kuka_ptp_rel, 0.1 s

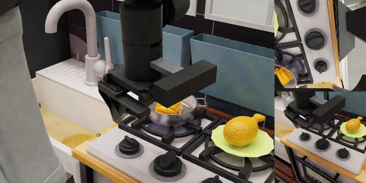R joints 7 81 60 -64 0 108, 258 74 86, 9 2 -100, -98 20 -9, 53. Camera -146 -274 398, 69 56 -46, 63 -77 0

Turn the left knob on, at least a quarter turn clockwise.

PTP_REL {A1 -0.06, A2 -0.06, A3 0.02, A4 0.22, A5 -0.11, A6 0.05}
GRIP(52.3)
